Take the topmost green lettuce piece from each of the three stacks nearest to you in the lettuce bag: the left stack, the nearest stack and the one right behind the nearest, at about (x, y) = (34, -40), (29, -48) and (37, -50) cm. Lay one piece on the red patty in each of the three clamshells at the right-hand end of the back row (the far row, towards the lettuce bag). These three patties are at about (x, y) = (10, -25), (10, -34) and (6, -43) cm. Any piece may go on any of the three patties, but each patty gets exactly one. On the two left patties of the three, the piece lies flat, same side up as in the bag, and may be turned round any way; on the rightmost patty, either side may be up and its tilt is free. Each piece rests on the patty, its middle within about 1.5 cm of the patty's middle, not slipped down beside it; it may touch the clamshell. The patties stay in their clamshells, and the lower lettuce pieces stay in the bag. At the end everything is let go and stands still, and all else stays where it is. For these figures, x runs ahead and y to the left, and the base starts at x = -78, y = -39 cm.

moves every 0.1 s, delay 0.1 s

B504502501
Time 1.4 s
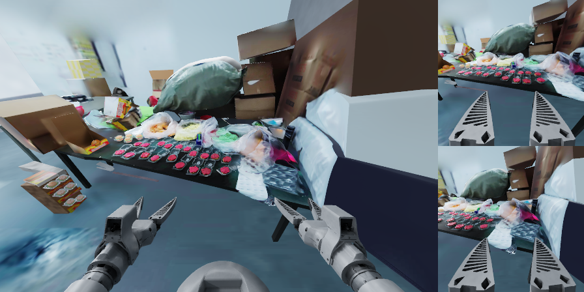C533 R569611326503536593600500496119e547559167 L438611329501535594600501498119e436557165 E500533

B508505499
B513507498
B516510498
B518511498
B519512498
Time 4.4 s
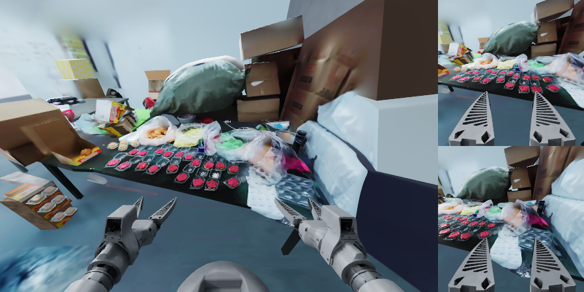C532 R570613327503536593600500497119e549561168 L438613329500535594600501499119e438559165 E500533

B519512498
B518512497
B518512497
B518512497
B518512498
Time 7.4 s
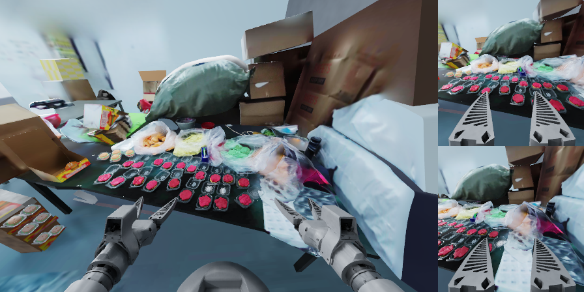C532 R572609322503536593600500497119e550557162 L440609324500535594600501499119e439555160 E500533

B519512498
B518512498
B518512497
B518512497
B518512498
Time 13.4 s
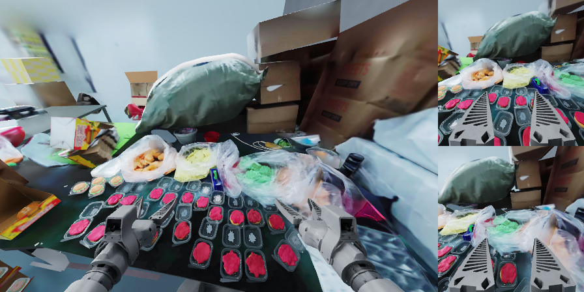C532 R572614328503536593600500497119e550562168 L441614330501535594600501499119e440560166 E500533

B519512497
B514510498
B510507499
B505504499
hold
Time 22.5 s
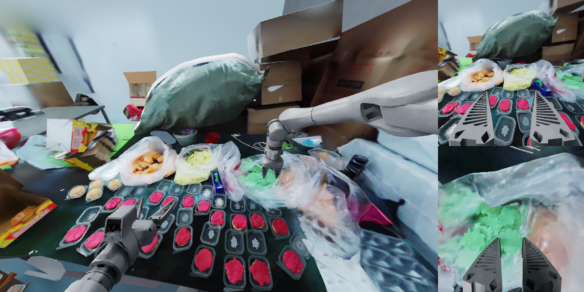C532 R580639388520597514597483480059e604523313 L444610331501535594600501499119e442557167 E500533

R497483502
R497491501
R497495500
R497497500
R497497500
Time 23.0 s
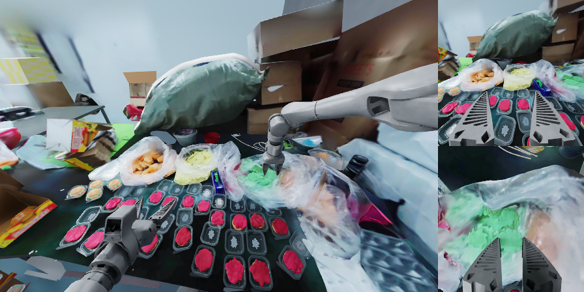C532 R580634388520597514597483480059e605520313 L444610331501535594600501499119e442557167 E500533

R497497500
R497498500
R498499500
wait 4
R495500490499499501500
R489501481498497501500
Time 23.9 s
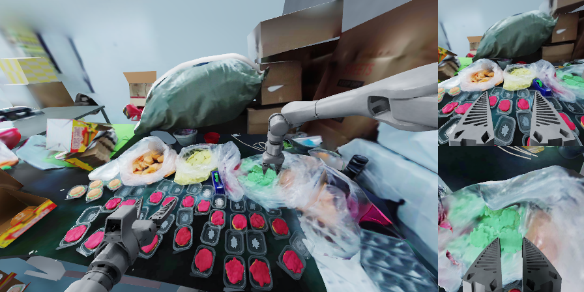C532 R579633387519597514597484480059e605519312 L444610331501535594600501499119e442557167 E500533

R481502466497495503500
R476504453496493505500
R474504447495492505500
R473503447495492505500
R474505450495493505500
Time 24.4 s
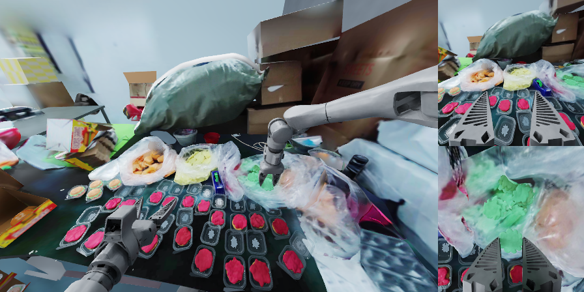C532 R567635366510599508599490492059e611516307 L444610331501535594600501499119e442557167 E500533

R476507453496493505500e507491492
R481509463497494504500e503490495
R484506473498495503500
R490505482499496502500
R494505488
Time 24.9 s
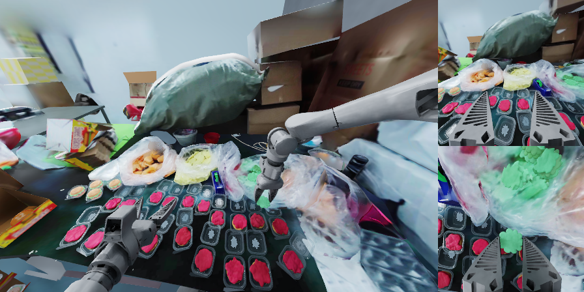C532 R556638346502600502600498503059e615514304 L444610331501535594600501499119e442557167 E500533

R498503496
R501502499e497496502
R502502501e497496502
R500500502
hold
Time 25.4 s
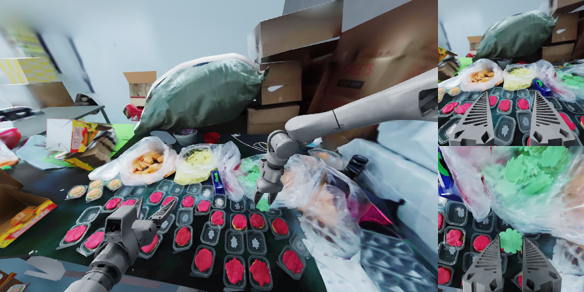C532 R555639344502600502600498505059e615513304 L444610331501535594600501499119e442557167 E500533

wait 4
R496507491
R491514482
R487520474499499500500
R487523471
R491524477
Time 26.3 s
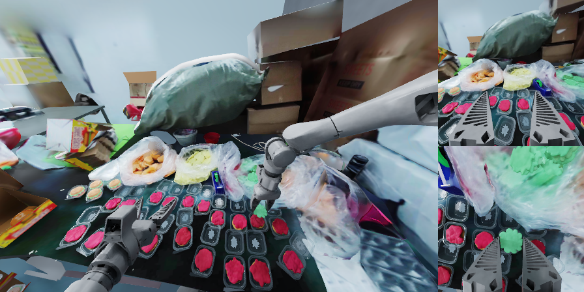C532 R551644337501600502600499505059e614515304 L444610331501535594600501499119e442557167 E500533

R495523485
R497518492e493505507
R499514495e494503506
R500507499
R501504500
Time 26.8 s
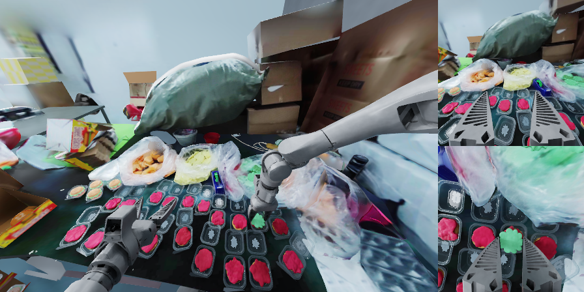C532 R549652332501600502600498505059e612518307 L444610331501535594600501499119e442557167 E500533

R501502500
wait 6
R500500500500500500514
R500500500500500500512
R500500500500500500507
hold
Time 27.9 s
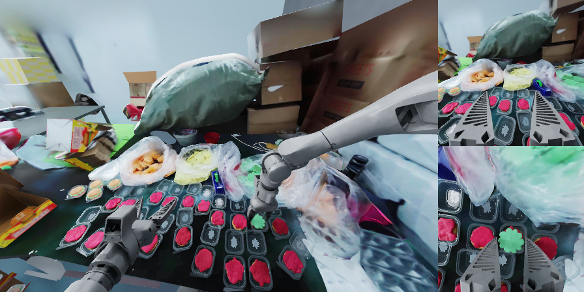C532 R549653332502600502600498505070e612518307 L444610331501535594600501499119e442557167 E500533

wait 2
R500490500
R500481501
R500473512500499500500
R501470523501498499500
R503468540503498498500
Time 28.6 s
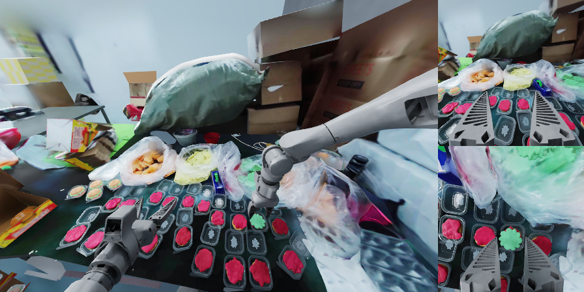C532 R549646335502600502600498506070e612515307 L444610331501535594600501499119e442557167 E500533

R504467550503497498500
R505473557503497497500
R505480559503497497500
R504491558503496497500
R504498558502496497500
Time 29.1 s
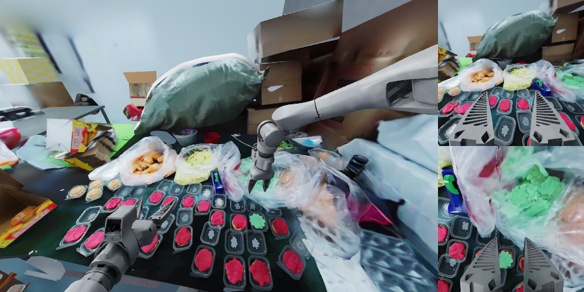C532 R552634362506600508599493510070e604511312 L444610331501535594600501499119e442557167 E500533

R504501554502497498500
R503502548502497498500
R503502538501497498500
R501502530501497498500e477526511
R500502520e484522507
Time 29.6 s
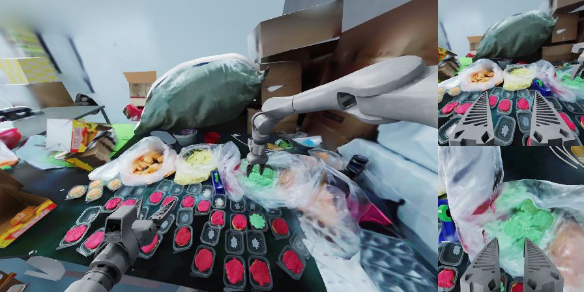C532 R554633388509599513598489515070e591518320 L444610331501535594600501499119e442557167 E500533

R502505509
R499502503
R497500500
R498500499
R498500499
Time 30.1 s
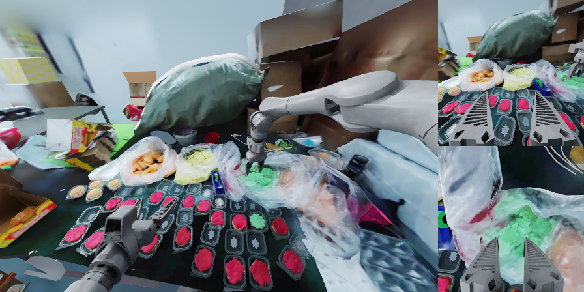C532 R555634392510599513598488515070e587524321 L444610331501535594600501499119e442557167 E500533

R498499499
R498499499
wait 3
R500508501
R500516503
R501521502
R501521502
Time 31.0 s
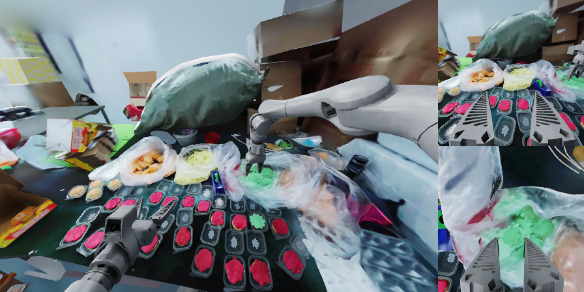C532 R555638392510599513598488516070e586526322 L444610331501535594600501499119e442557167 E500533

R501516502
R500511501
R500508501
R501507502
R501504502
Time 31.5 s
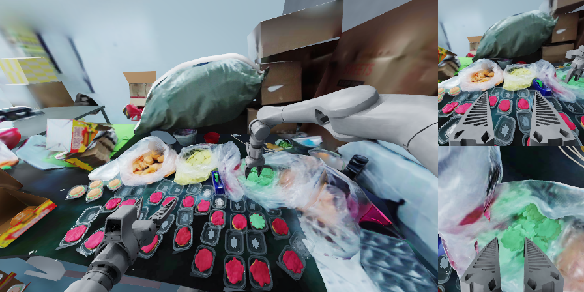C532 R555644393510599512598488516070e584530322 L444610331501535594600501499119e442557167 E500533

R501502501
hold
hold
R500502501500500500495
R501502501500500500495
R501502500500500500493
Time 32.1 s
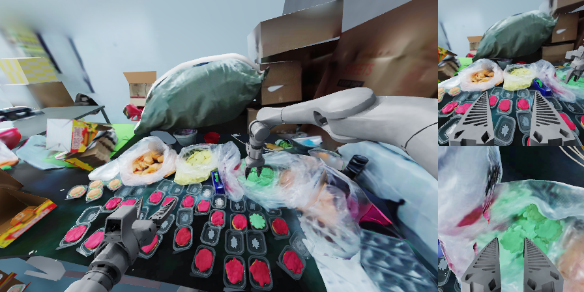C532 R555645393510599513598488516067e584531322 L444610331501535594600501499119e442557167 E500533

R501501500500500500493
R500501500500500500493
R500501500500500500493
R500500500500500500493
R500500500500500500493
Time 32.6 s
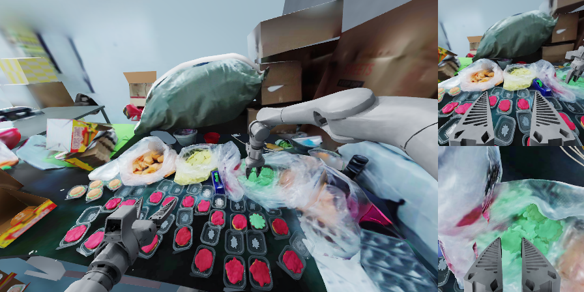C532 R555645393510599513598488516054e584531322 L444610331501535594600501499119e442557167 E500533

R500500500500500500495
R500500500500500500495
R500500500500500500507
R499489499
R498478498
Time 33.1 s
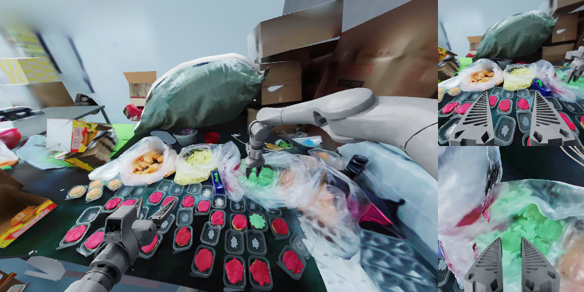C532 R555644393510599512598488516053e585530322 L444610331501535594600501499119e442557167 E500533

R495469492
R492467486500499501500
R484479468498497502500
R478491452497496502500e526484490
R474499442496495503500e526488489
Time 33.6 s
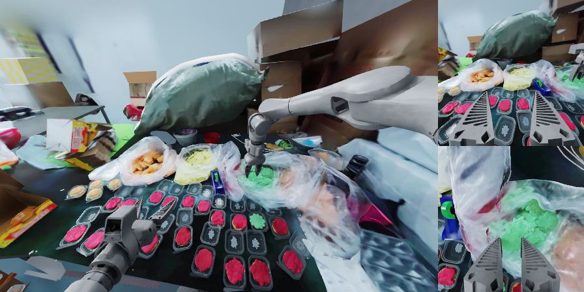C532 R550635383509599510597489519053e591521320 L444610331501535594600501499119e442557167 E500533

R472502439496496504500
R474503441496496503500
R476504443496496503500
R480506453497496502500
R484507462497497502500e501491499
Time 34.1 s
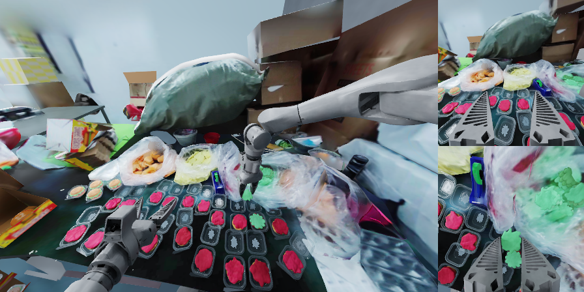C532 R537637354503600504596496528053e599518316 L444610331501535594600501499119e442557167 E500533

R489505475e497490500
R491501485499499501500
R496500493
R499500497
hold
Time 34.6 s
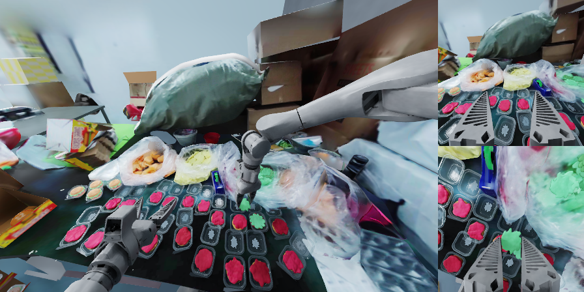C532 R533639344501600502595498531053e599516316 L444610331501535594600501499119e442557167 E500533

hold
R495506490
R491513480
R488519472
R487522470
R491522477e491505505
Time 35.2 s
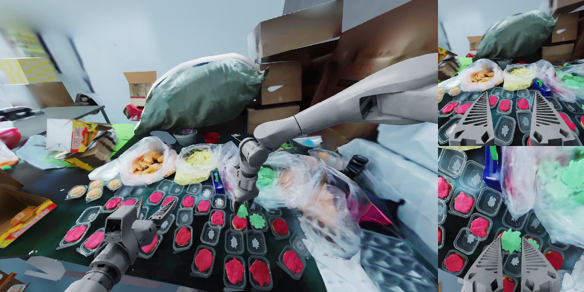C532 R529645337501600502595499530053e598518316 L444610331501535594600501499119e442557167 E500533

R495522485e490505505
R497516495
R499513497
R500507499
R500503500
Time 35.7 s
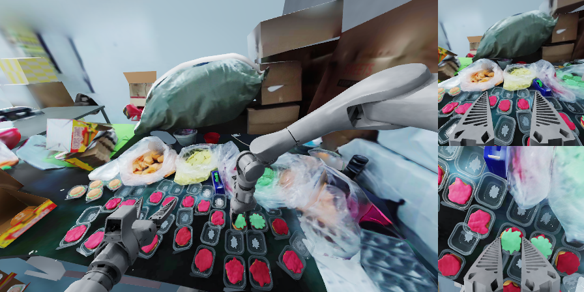C532 R527653331501600501595499530053e595521318 L444610331501535594600501499119e442557167 E500533

hold
hold
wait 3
R500500500501500500517
R500500500501500500517
R501499499500499500511
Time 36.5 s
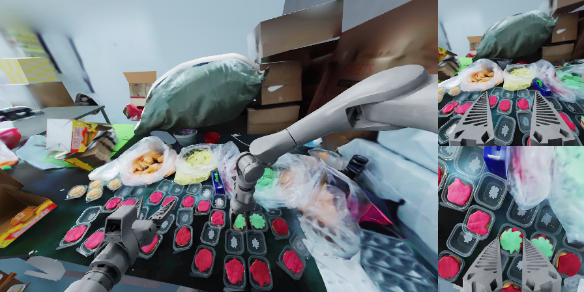C532 R527653332501600502595498530063e595521318 L444610331501535594600501499119e442557167 E500533

hold
hold
hold
hold
R500490500
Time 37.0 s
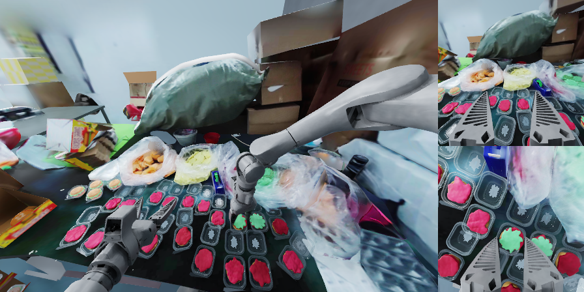C532 R527653331501600502595498531068e596520318 L444610331501535594600501499119e442557167 E500533

R500480500
R507472510500503500500
R514469521501506500500
R523468536503509499500
R530467544504510499500
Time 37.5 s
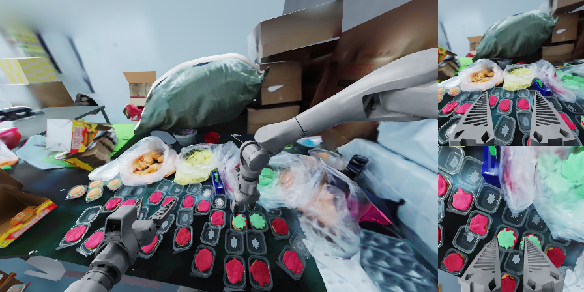C532 R532643337502600503597497526068e599515315 L444610331501535594600501499119e442557167 E500533

R535475549505511499500
R537482550505511499500
R538491551504511499500
R537497552504511499500
R538501551504510499500
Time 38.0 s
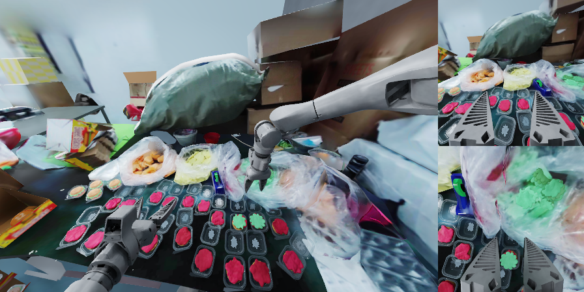C532 R549633362505599510600494507068e605511311 L444610331501535594600501499119e442557167 E500533

R538503549503510499500
R538503549503511499500
R538503549503510498500
R534503544503509499500
R530503542503508499500e490525508
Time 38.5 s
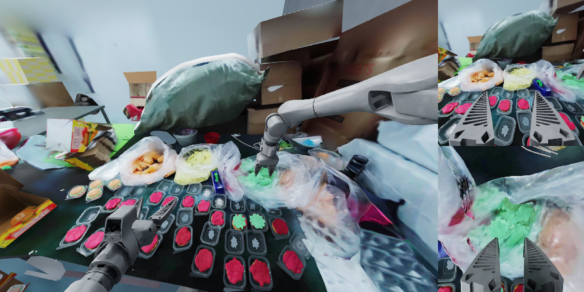C532 R569633388510598516599492488068e603517313 L444610331501535594600501499119e442557167 E500533

R524503534502507499500e490526508
R522507523501506499500
R514505514501504499500
R506503509
R500502504
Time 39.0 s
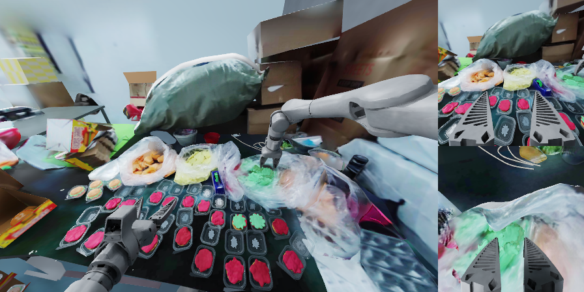C532 R580634402513597519597491478068e599525317 L444610331501535594600501499119e442557167 E500533

R498502501
R498501499
R498501499
R498501499
R497501499
R498501499
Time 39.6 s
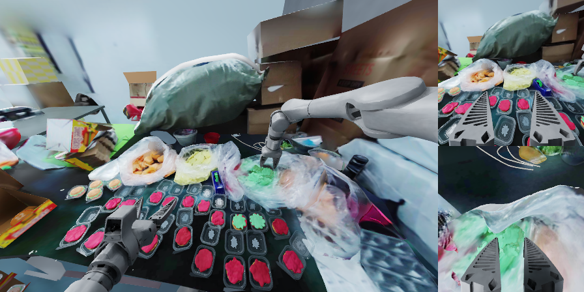C532 R580634403513597519597491478068e597527317 L444610331501535594600501499119e442557167 E500533

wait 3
R500508501
R502517503
R503521504
R503521503
R502515502e495520501
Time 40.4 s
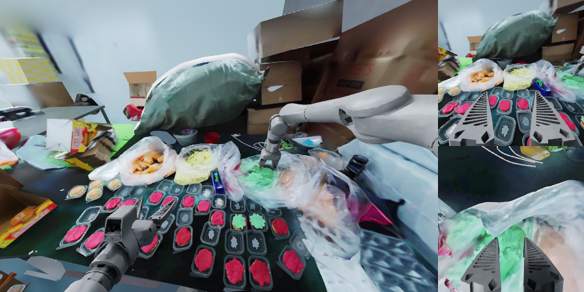C532 R580640404513597519597492478068e595530318 L444610331501535594600501499119e442557167 E500533

R501510501e497517500
R506511497
R505509499
R502504501
hold
